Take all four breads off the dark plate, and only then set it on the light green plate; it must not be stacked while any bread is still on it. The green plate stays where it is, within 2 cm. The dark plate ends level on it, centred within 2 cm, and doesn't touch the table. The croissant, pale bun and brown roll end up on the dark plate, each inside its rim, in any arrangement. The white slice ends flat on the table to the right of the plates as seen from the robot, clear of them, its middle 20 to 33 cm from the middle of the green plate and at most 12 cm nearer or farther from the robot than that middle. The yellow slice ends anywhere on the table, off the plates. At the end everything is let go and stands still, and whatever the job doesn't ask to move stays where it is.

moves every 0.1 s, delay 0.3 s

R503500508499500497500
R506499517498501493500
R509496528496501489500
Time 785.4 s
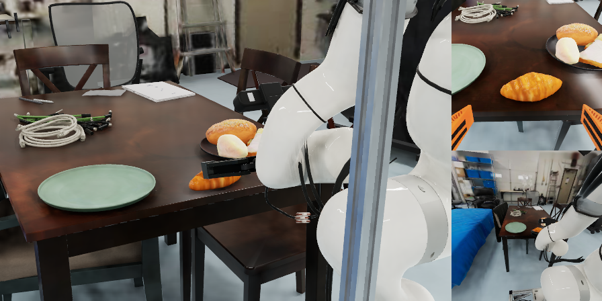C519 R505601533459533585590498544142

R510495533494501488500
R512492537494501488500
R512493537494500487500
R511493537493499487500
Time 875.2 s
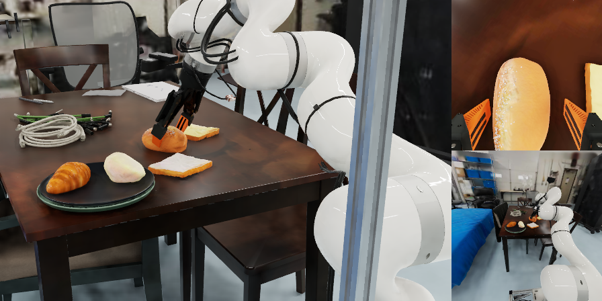C519 R458619628460589522547500588084

R495501497500499500460
R496500498500499500460
R498500499500500500460
hold
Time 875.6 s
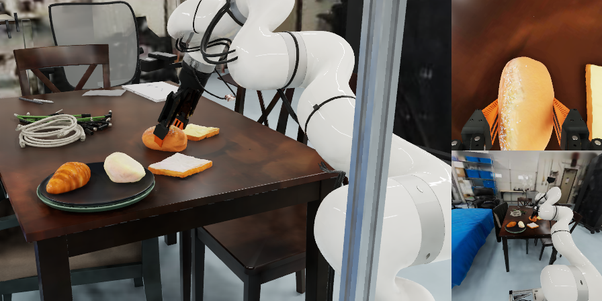C519 R457619628460589522547500588067

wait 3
R500491499
R501482498
R501471496
R501465495
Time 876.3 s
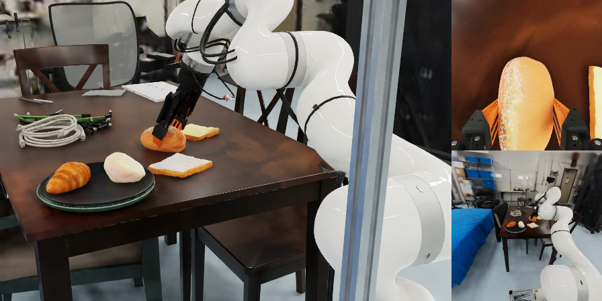C519 R457618627460589521547500588067

R499460485501497500490
R497457476501495500490
R494468469500494500490
R492482467500493500490
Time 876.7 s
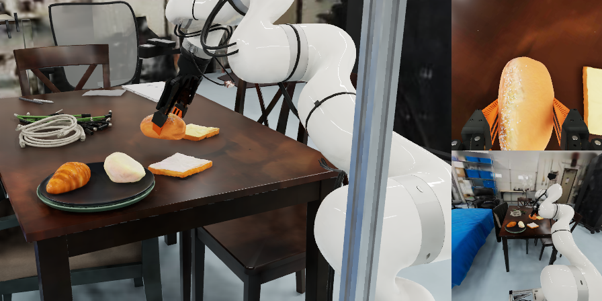C519 R457605624460589521546499589067

R493490466500493500490
R492492465500493500490
R491496464500492500490
R491499464500492500490
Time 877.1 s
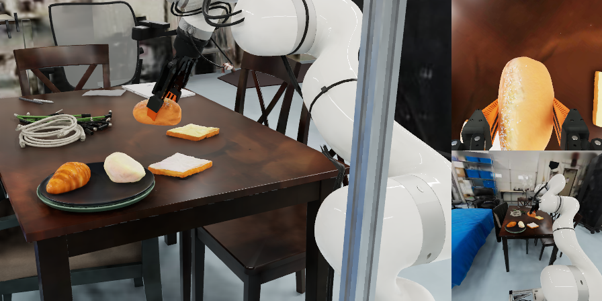C519 R454595611458589518537499593067

R492500465500492500490
R491500464500492500490
R491501465500493499490
R491501465500493499490
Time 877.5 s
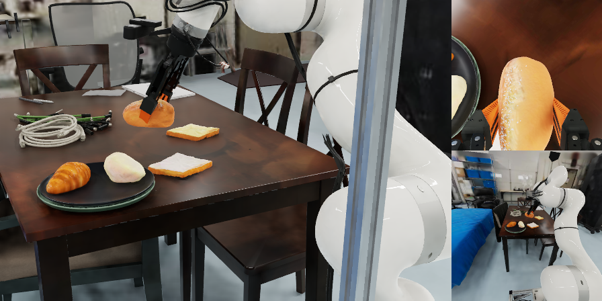C519 R450593597456589513525498597067

R491501464500492500490
R491501465500492500490
R491501465500492500490
R490500464500492500490
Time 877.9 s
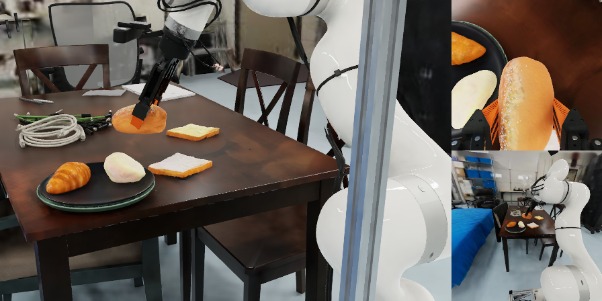C519 R446593583455589509515498599067

R491500465500492500490
R491501466500492500490
R491501465500493500490
R491501465500493500490
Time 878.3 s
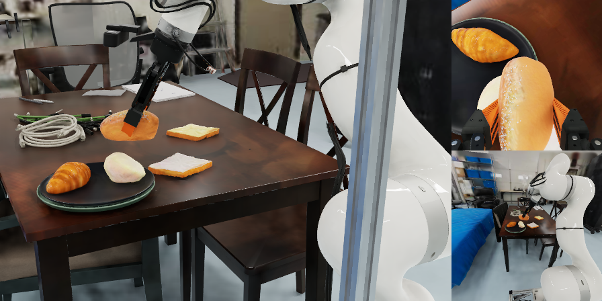C519 R442593568454589504503497600067

R491501465501492500490
R491503465501492500490
R491503465500492500490
R491508466500492499490
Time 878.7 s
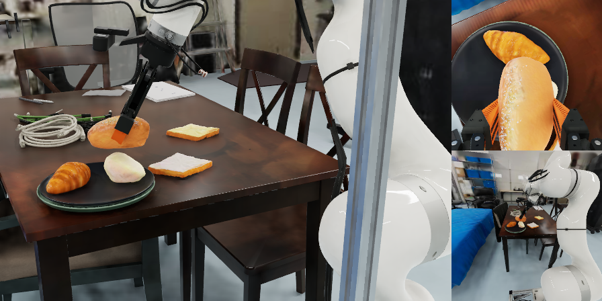C519 R438594554454589499492497600067

R491513467500493499490
R492516468500493500490
R495521475500494500490
R497524483500496500490
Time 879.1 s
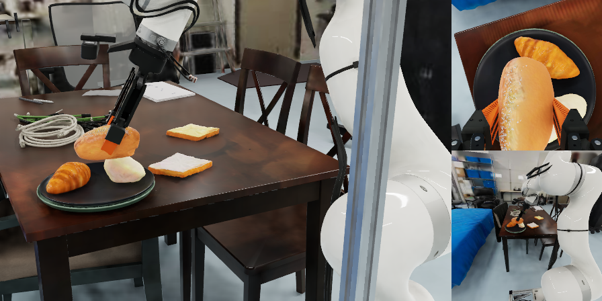C519 R434597540455589495481496598067

R498521489
R499519494
R500517497
R501516498
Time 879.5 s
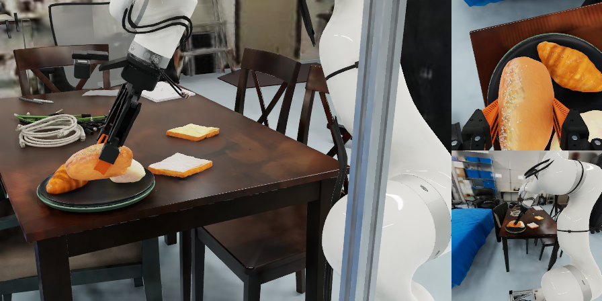C519 R432604533455589492475496597067

R500513499
R500510499
R500508499
R500507500
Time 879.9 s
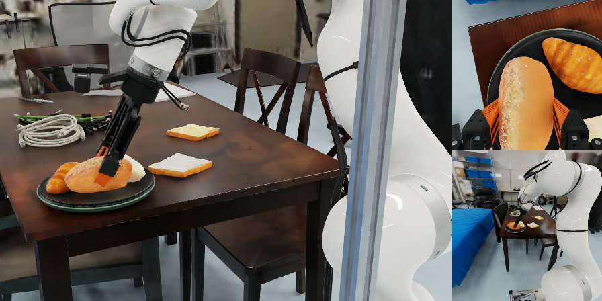C519 R431610532455589492475496597067

R500507500
R500507499
R500507499
R500505499
